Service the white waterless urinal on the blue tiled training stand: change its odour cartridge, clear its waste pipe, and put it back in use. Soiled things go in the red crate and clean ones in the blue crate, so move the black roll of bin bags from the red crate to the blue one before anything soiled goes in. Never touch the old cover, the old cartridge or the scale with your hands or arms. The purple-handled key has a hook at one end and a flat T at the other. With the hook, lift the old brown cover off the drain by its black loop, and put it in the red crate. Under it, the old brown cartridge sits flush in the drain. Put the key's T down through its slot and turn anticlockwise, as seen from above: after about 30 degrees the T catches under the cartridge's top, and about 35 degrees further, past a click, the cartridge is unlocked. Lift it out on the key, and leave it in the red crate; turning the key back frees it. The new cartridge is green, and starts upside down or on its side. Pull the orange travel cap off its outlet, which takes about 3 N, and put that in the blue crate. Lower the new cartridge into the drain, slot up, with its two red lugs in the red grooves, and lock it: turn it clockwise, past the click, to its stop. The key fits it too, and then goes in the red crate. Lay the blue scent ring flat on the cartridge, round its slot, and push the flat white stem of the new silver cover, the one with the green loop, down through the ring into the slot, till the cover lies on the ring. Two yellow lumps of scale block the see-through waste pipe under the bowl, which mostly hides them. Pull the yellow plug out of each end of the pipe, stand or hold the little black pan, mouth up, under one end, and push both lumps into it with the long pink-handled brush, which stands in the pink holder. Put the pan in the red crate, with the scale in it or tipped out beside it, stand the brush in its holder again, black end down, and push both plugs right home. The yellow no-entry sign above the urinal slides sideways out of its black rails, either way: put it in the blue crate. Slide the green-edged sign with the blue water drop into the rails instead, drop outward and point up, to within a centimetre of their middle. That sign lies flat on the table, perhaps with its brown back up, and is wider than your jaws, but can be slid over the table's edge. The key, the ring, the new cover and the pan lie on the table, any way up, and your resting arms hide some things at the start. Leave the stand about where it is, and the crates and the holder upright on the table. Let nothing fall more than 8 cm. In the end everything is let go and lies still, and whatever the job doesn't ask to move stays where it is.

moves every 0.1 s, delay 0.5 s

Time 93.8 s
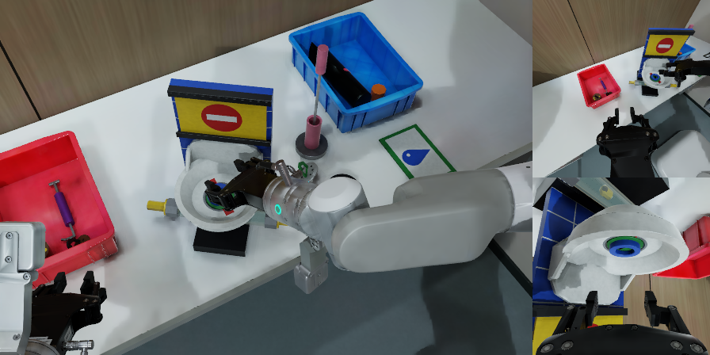C556 R482658361442553562572498569050e600622332 L437652316495557582600500506026e451586187

R529539535497488486500
R527542535494487483500
R525541537493487482500
R523542536491486482500
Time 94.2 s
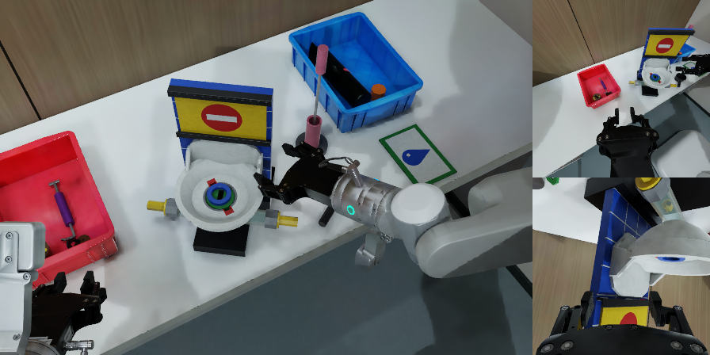C556 R501667369437548561563485577058e619619336 L437652316495557582600500506026e451586187

R517532529493489486500
R512521524496492490500
R504510512498496495500
R501500507
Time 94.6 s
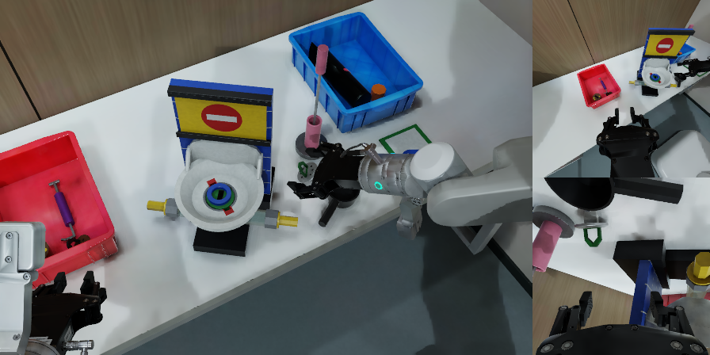C556 R513689382441571539537481591059e623612339 L437652316495557582600500506026e451586187

R498498500
R498498500
R498498500
R498498500
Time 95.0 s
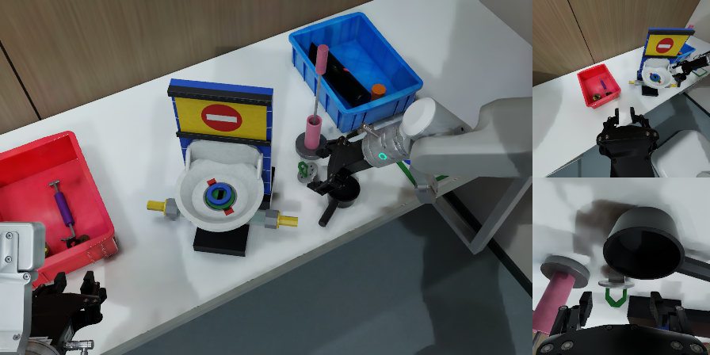C556 R518697389447580529527483595059e619609340 L437652316495557582600500506026e451586187

R499498500
hold
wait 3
R497504502
R495508503
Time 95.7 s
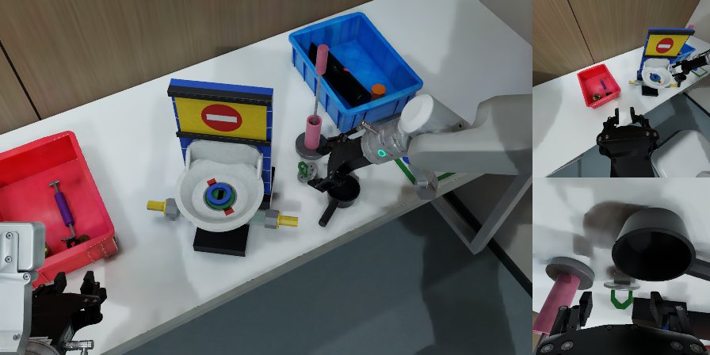C556 R517697390447580529527483595059e617609340 L437652316495557582600500506026e451586187

R492514503499499500500
R491518504
R492515504499500500500
R494512502
R498508501499500500471
R500505499499500500471
R501503499500500500480
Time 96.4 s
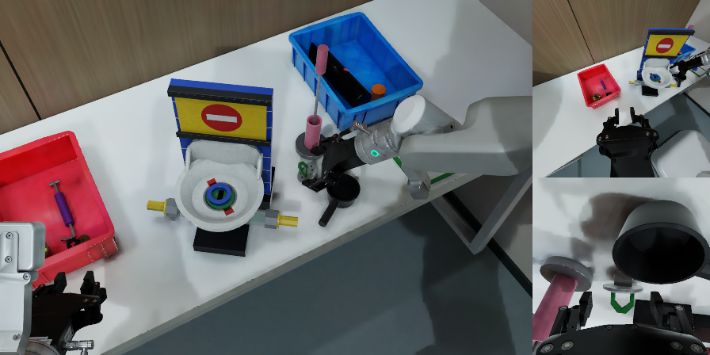C556 R514701392447580528526484595059e613611340 L437652316495557582600500506026e451586187

R500502498500500500488
R501502498500500500488
R501502499499500500488
R501502499
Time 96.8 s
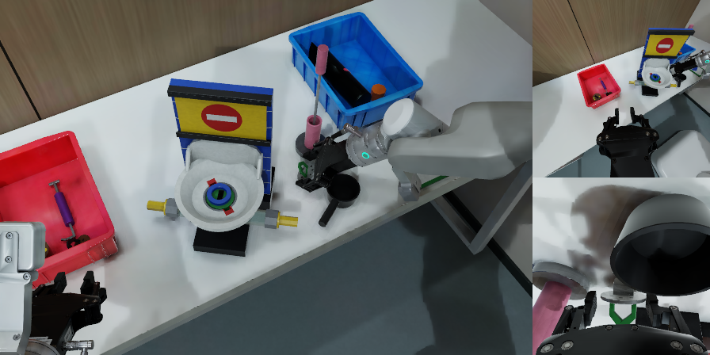C556 R513703392446580528526484595043e609612339 L437652316495557582600500506026e451586187

R501502499
R501502499
R501502499
R501502499
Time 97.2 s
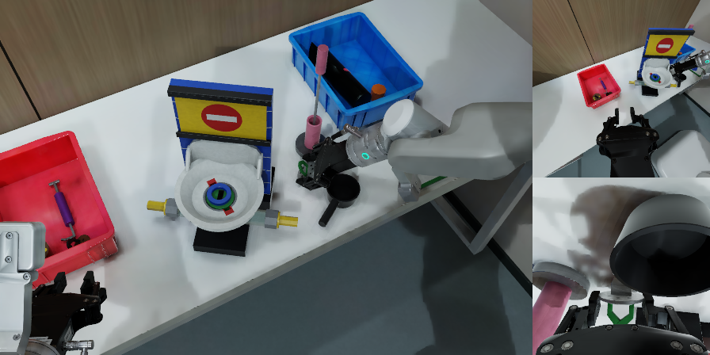C556 R512703392446579528526484595043e609612339 L437652316495557582600500506026e451586188

R501502499
hold
R501502499
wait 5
R501490499 L513501509499501496500
R501479499 L527502517499502492500
R497461492503498500490 L542501529500504488500
R493446485506496501490 L551503535500505486500
R490443472507494501490 L553502538500505485500
R490445465508493501490 L553502537500504485500
R489446460508492501490 L553502537500504485500
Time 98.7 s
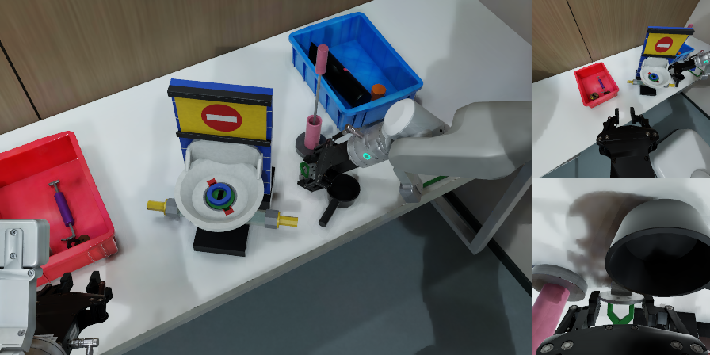C556 R514700390448581527526485595043e613609340 L445653320501559581600492505026e450591192

R490445460509493501490 L554503536500505485500
R491454469507494501490 L553503537500504485500
R492465477505495501490 L553504536499504484500
R495479492504498501490 L554503536499505484500
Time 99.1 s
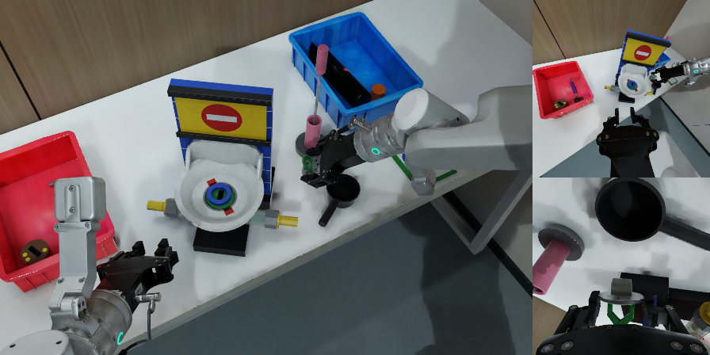C556 R512683379447579530519477595043e619603342 L464655332516558580596473500026e448601201

R496488499 L554503536499505485500e518533541
R498492503 L543503528499503488500e518527533
R498492503 L533503521500502491500
R498492503 L515502511500501496500
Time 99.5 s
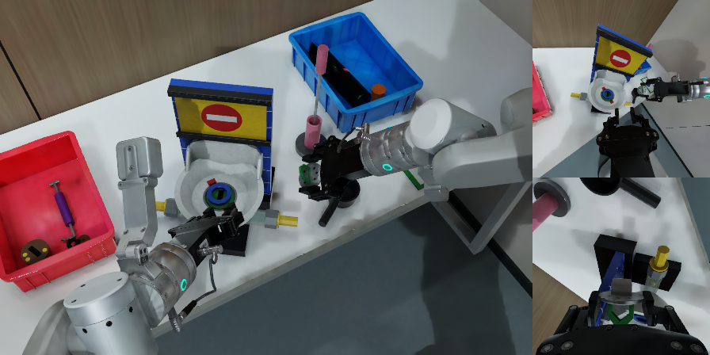C556 R510667365445577532511468594043e623599343 L488657348536553577586449494026e451615218

R497493503 L506500504
R498495502 L500499502
R499497501 L500499502
R499498501 L500499502
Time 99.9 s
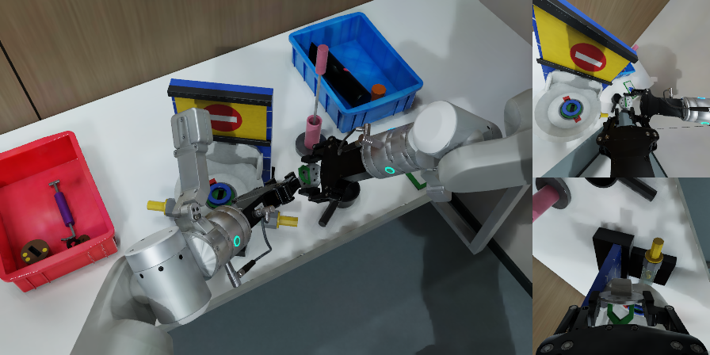C556 R510666364445577533511468594043e624598343 L504659358547547575577437491026e455623229

L500498501
L500499501
hold
hold
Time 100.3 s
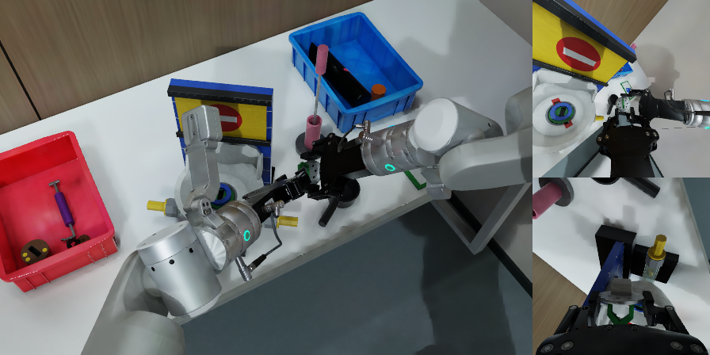C556 R509665365444576533511467594043e624597343 L504659358547547575577437491026e456624231

hold
hold
L502502504
L504505508
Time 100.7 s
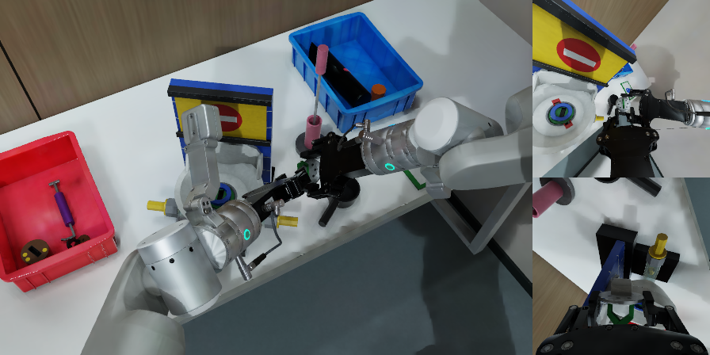C556 R509665365444576533511467594043e624597343 L504658359547547575577437491026e456624232

L507508511499500501500
L509509514
L508507512
L506506509
L503503505499500500473
L502501501499500500473
L500500500500500500485
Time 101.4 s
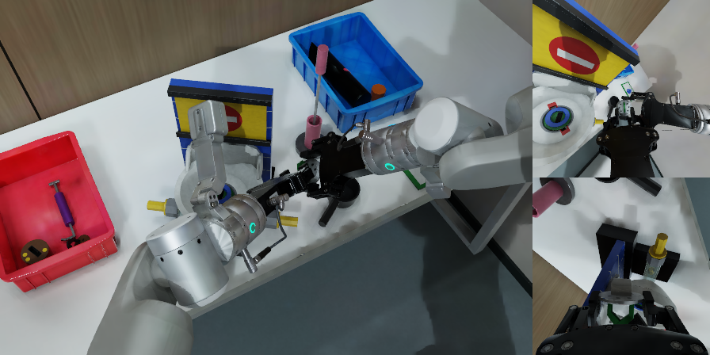C556 R509665365444576533511467594043e624597343 L507661363547548575577437492026e458626235

hold
hold
hold
hold
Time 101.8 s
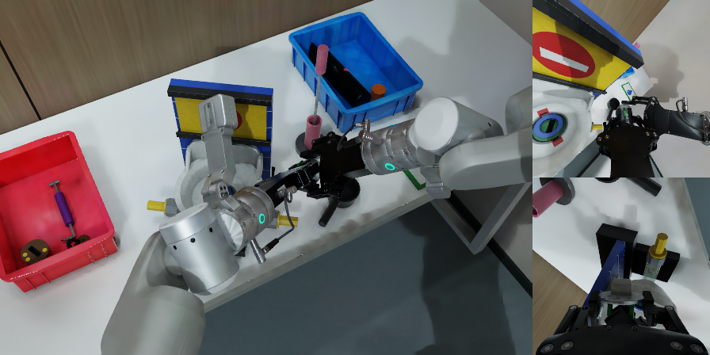C556 R509665365444576533511467594043e624597343 L508662365547548574577437492003e460627238

hold
hold
hold
R500500500499500500518
R500500500499500500518
R500500500500500500514
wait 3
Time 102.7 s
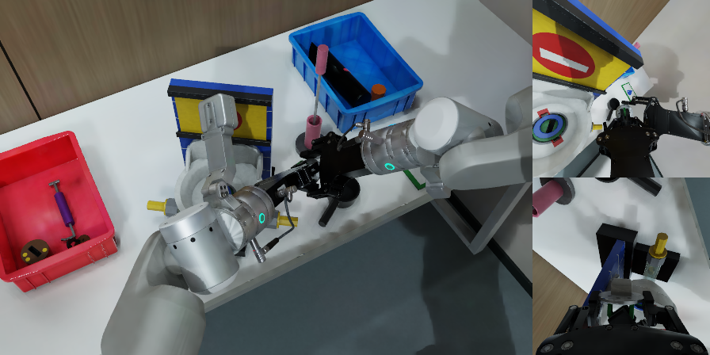C556 R509665365444576533511467594046e624597343 L508662365547548574577437492003e460627238

hold
R507491495
R513482492
R521502505496495495500 L487494497498502509497
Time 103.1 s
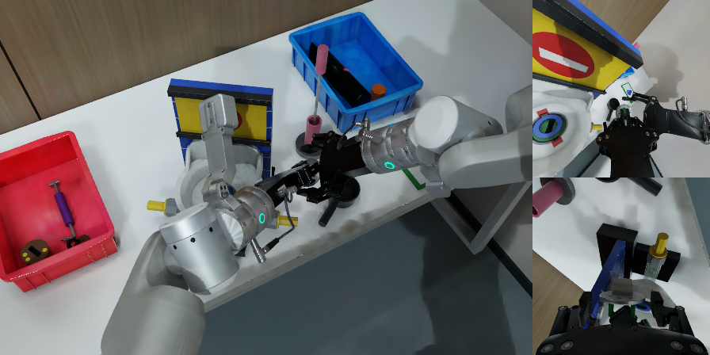C556 R510664365444576533511468594060e625596343 L508662365547548574577437492003e459626238

R526526516491491490500 L475487494496503517497
R530544530490491487506 L458479492496504525497
R527551533490490486506 L449481487494505529497
R526555533489489485507 L444493490494505531497
R525554532489489485505 L446505493495505532497
R521543528492492488500 L463516497496503523497
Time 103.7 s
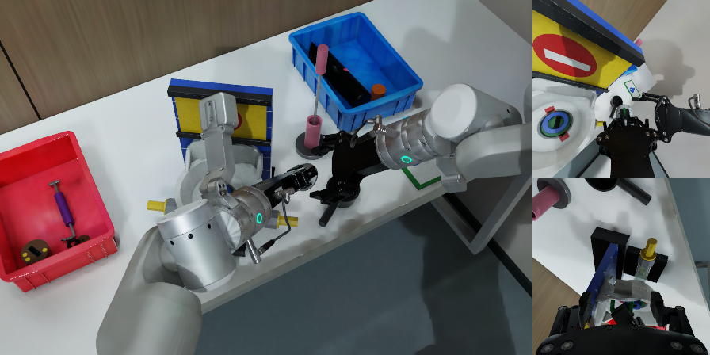C556 R517667365448582522501474597060e626594343 L503661364542556571584446493003e457622239

R516534519494495490500 L478520502497502514497
R509519510497498495500 L492514502498501507497
R503508503 L500502502
R502502501 L501498502
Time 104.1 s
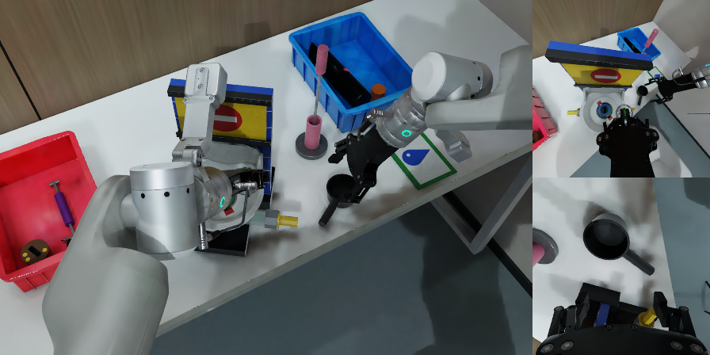C556 R528689378465593497479495598068e615593343 L480661359514577562599491489003e453613240

R502502501 L502498502
R502502500 L502498501
R501502499
hold
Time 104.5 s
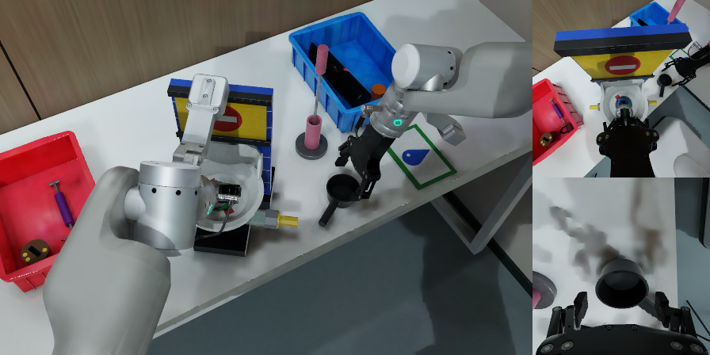C556 R530696382470595493475500597068e606597342 L475666359507579561599500488003e452611242

hold
hold
hold
L501503509502500499497
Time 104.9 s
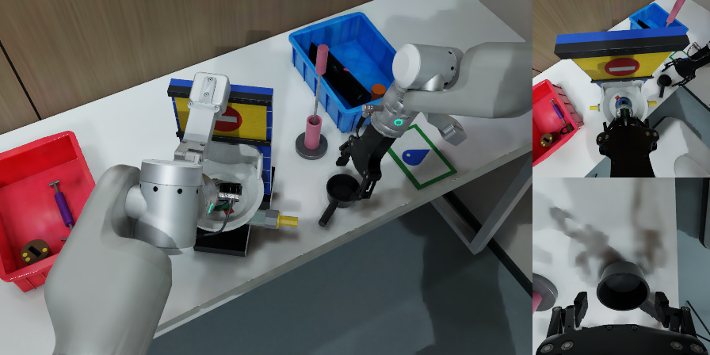C556 R531696382470595493476500597068e606597342 L476666359507579561599500488003e453611242

L502506518504500499497
L501510514
L501511508501500499497
L499512503
L499514500
L500510498
L501505498
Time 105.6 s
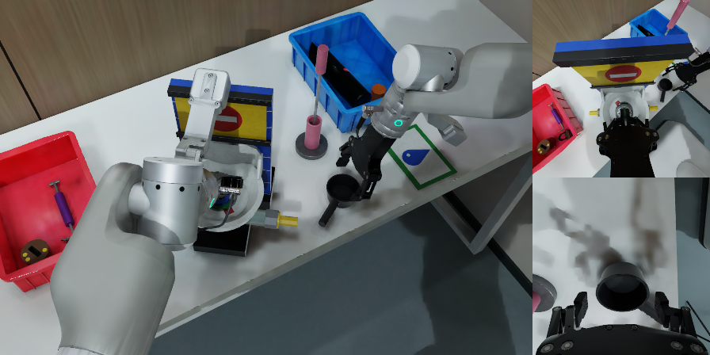C556 R531696382471595493476500597068e606597342 L476667364508577563599500487003e454612244

L501503498
L501502498
L500506498
L499509498
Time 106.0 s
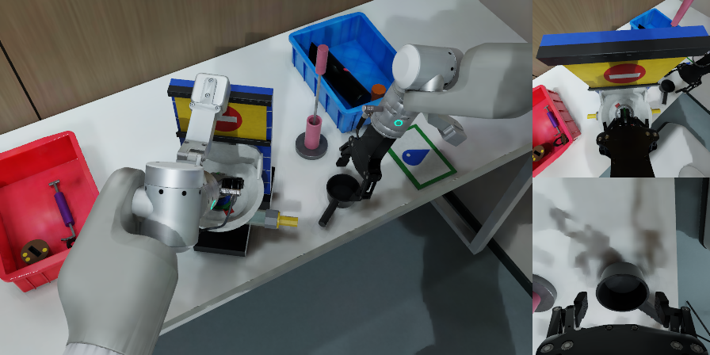C556 R531696382471595493476500597068e606597342 L476671365509577564599499488003e454613245

L498512498
L498512498
L498511497
L499511497
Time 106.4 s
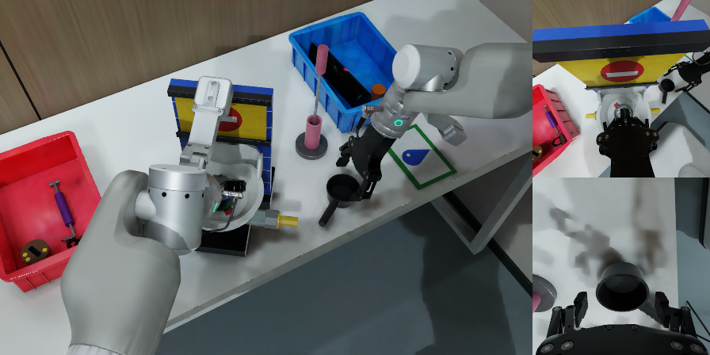C556 R531696382471595493476500597068e606597342 L477671365509576564599499487003e455613245

L499511496
L498511495
L498511495
L498511495
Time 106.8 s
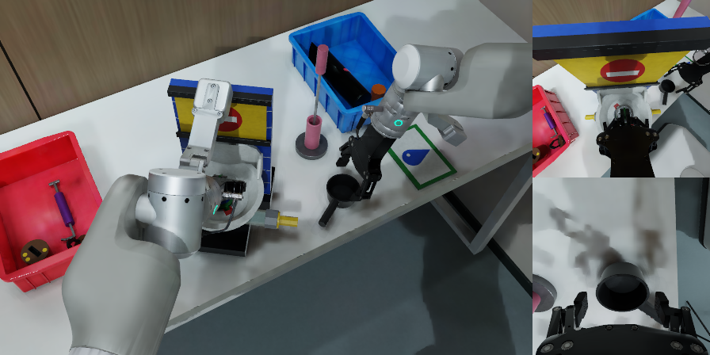C556 R531696382471595493476500597068e606597342 L477672365509575565599499487004e455614245

L498511495
L498511495
L498511495
L498511495
L498511495
L498511495
L498511495
L498506495
L498501495
L499493496
L499483499
L498482495499500501497
L496486489
L496491488498500501497
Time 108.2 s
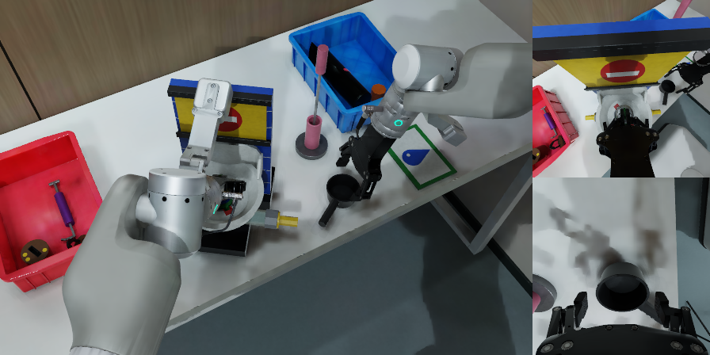C556 R531696382471595493476500597068e606597342 L477672364509577564599499487004e454613245

L496497489
L497498494
L498500497e498494499
L499502498e498495501
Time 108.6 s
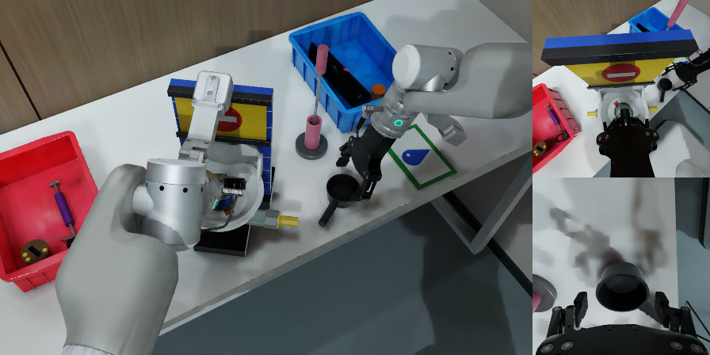C556 R531696382471595493476500597068e606597342 L477666362509578563599499487004e453612244

L497500500
L498500500
hold
hold
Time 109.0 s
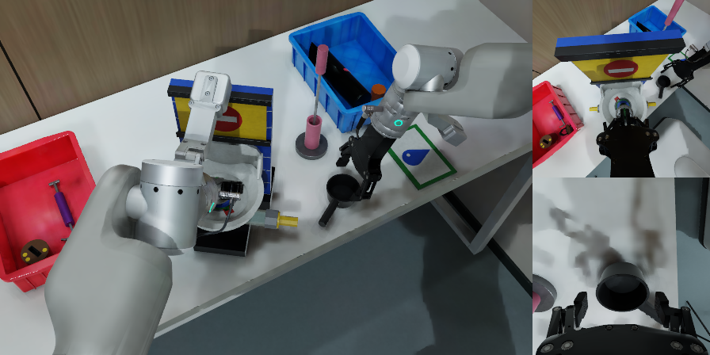C556 R531696382471595493476500597068e606597342 L477666359508579561599500487004e452610242

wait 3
L500503508505500500497
L501506515511500499497
L503512509507500499497
L501515502502500499497
L502512502
L502513500
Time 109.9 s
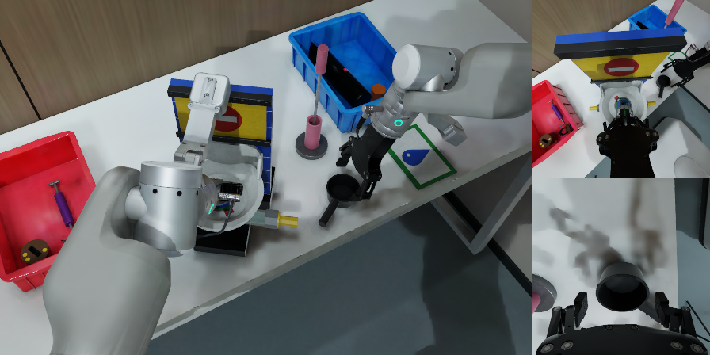C556 R531696382471595493476500597068e606597342 L476665361508576565599501487004e452610241

L503508500
L502504500
L502501501
L502501501
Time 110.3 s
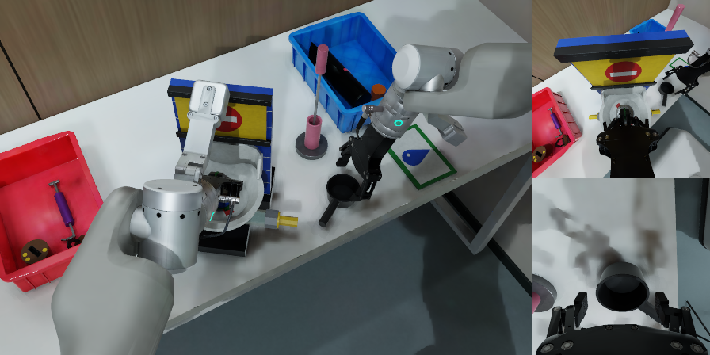C556 R531696382471595493476500597068e606597342 L476669364508571570599501488004e453612240

L503505501
L502508501
L502510500
L501510499
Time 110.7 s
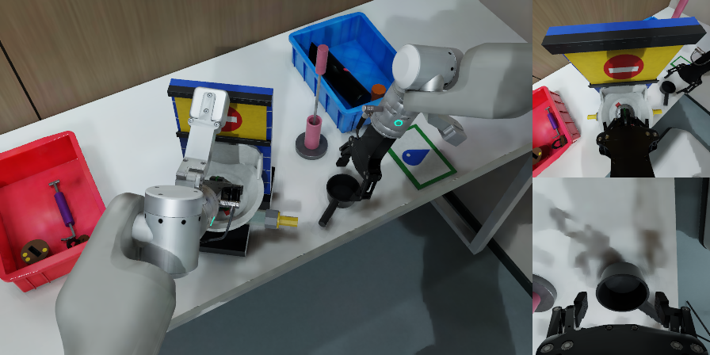C556 R531696382471595493476500597068e606597342 L476671364508571570599500488004e453613241

L501507499
L501504500
L501503499
L501503499
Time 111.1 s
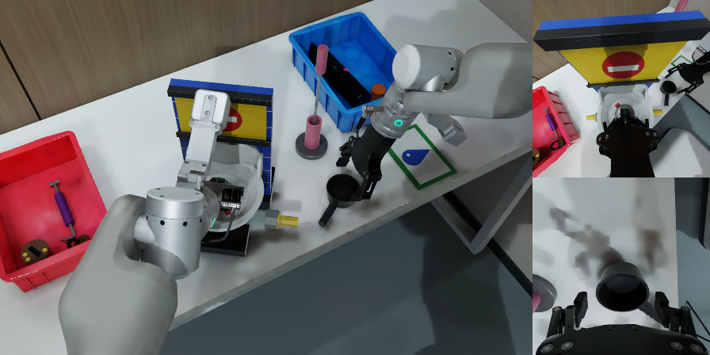C556 R531696382471595493476500597068e606597342 L476673364509571570599500487004e453614241

L501503499
L501503499
L501503499
L501503499
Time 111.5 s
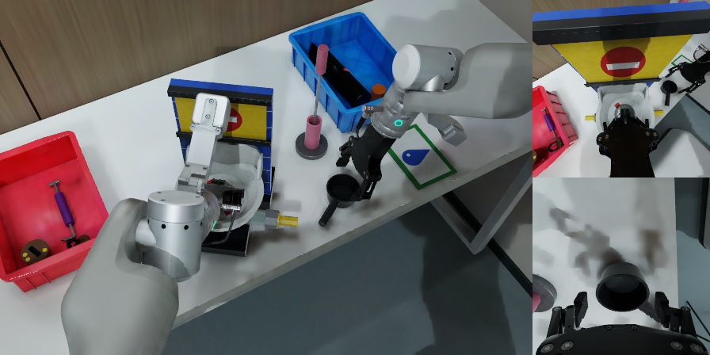C556 R531696382471595493476500597068e605597342 L476674365509571570599500487004e454614241

L501503499
L501503499
L501503499
L501503499
L501503499
R498504499 L501503499
R497509499 L501503498
R496515498 L501503498
R495519499501499499500 L501503498
R496517498 L500503498
R497512498 L501503498
R499506501500501500474 L501503498
R500502501500501500474 L500503498
R500500501500500500482 L500503498
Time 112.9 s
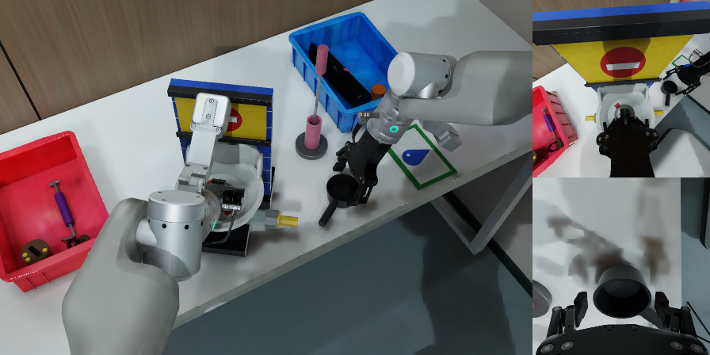C556 R529701382471595493475500597068e603600341 L476674365509571570599500487004e454614241

R500500500500500500484 L501502498
R500500500500500500484 L501502498
R500500500500500500484 L500503498
L500502499
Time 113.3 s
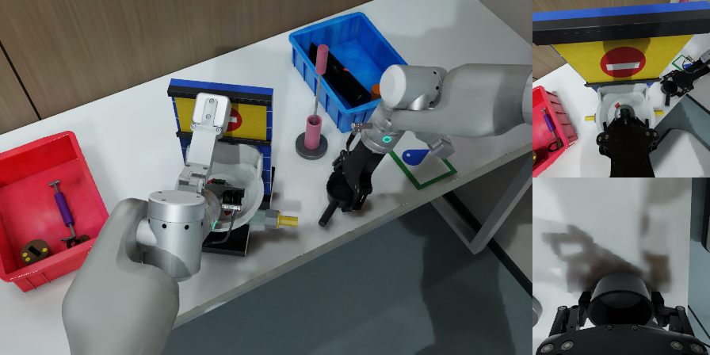C556 R528705381471596493475500597059e600603340 L476674365509571570599500487004e454614241

L500502499
L500502499
L500502499
L500502499
L500502499
L500502499
L500502499
L500502499
L500502499
L500502499
L500502499
L500502499
R500490500 L500502498500500500515
R500480500 L500502499500500500515
R496465499503499499490 L500492497500500500511
R491455496506497497490 L499479496
R483449491512494495490 L509471490505503498505
R479448488516493493490 L520469486509505497505
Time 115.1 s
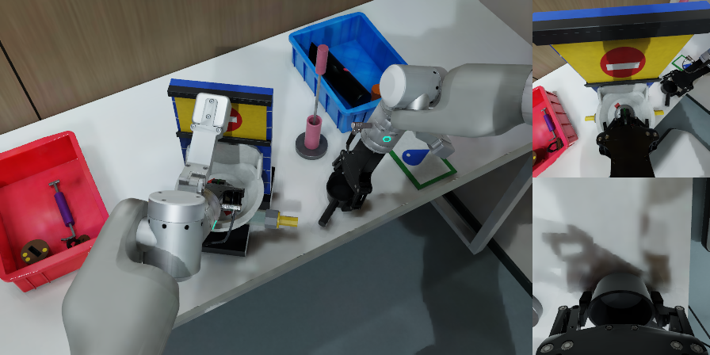C556 R528704380472596492475500597059e601601340 L476674364509571570599500487005e453614241

R477448483516492492490 L533483478514506496509
R475448483516491492490 L543494475517507496507
R480459487513493494490 L548504474517509496508
R485469491510495496490e482471489 L550504478518510496505
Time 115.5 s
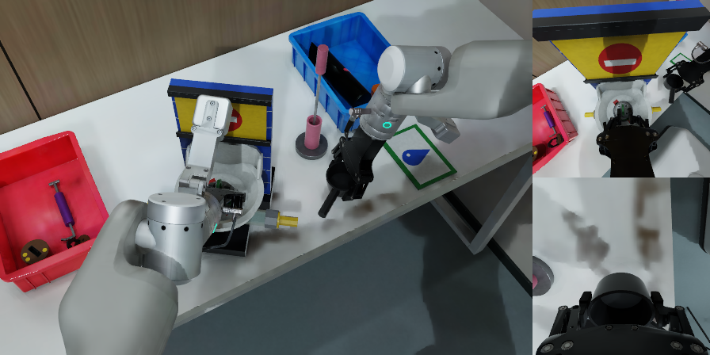C556 R526688379477597501472492596059e602590342 L479670361511570571599499485018e452614237

R493485496505497497490e488481492 L541506489513509496500
R497493501503498499490 L531506500508509495500
R501499502 L515500505504505497500
L504499502
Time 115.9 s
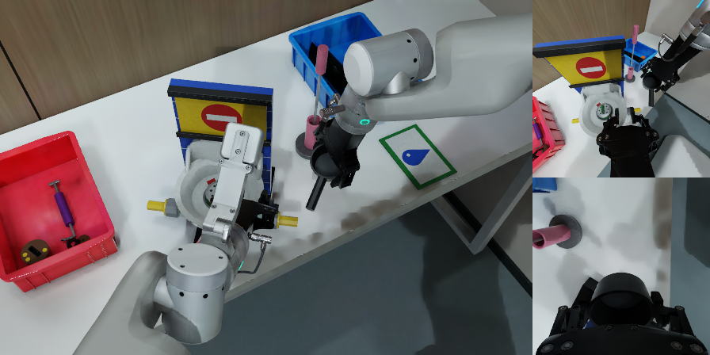C556 R517669373487597520461477589059e597576340 L495665353522550583597500475028e451615227

L500497502e502504498
L500496502e502504498
L501496502
L500496502
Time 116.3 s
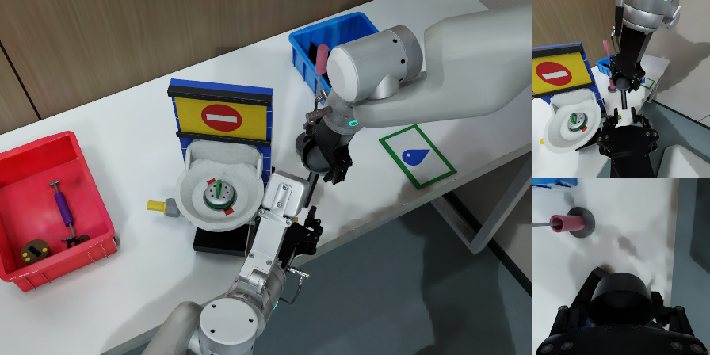C556 R515665372488596524458474587059e594571338 L507668350534538586593498463031e452620223

L500496502
L500497501
L500497501
hold
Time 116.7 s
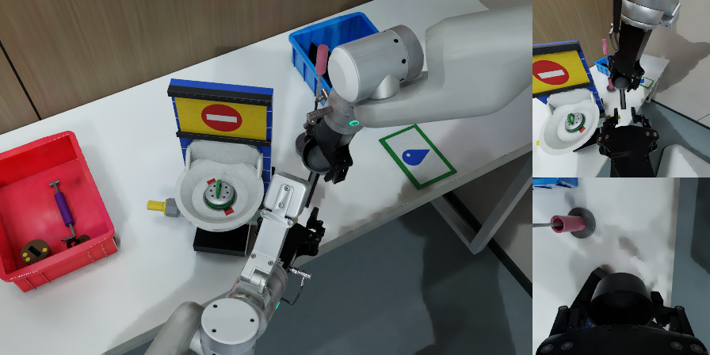C556 R515665372488596524458473587059e594571338 L507668350534538586593498464031e453621223

hold
hold
hold
hold
